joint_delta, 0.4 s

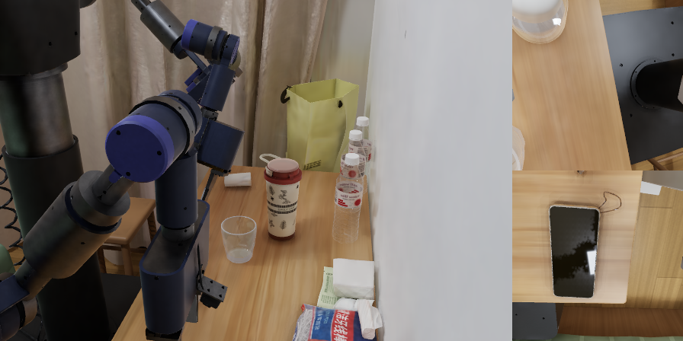R joints 118 -70 -69 -105 12 140 -5, 407 -467 190, -4 0 -100, 2 -100 0, 90. L joints 38 96 -31 -83 -63 92 11, 287 -74 182, -29 -34 -90, -95 20 23, 90. Camera 581 -943 680, -14 89 -44, 99 16 0

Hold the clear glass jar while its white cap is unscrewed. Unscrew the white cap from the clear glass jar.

L380511685616374315678499
